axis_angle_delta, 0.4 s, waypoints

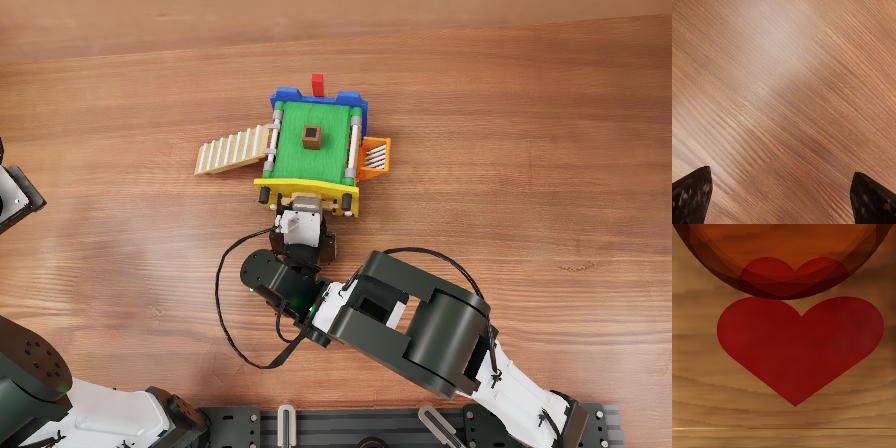R 354 76 30, 97 -12 -20, -13 -99 0, 22. L 293 485 152, 20 16 -97, 64 -77 0, 72. Camera 50 10 786, 33 3 -94, -1 -100 -4

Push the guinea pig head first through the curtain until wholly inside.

right position: -0.8 0.3 0.8; rotation: 0.87 0.01 0.49 0.8; gripper: 2.2
left position: 0.0 0.0 0.0; gripper: 7.2
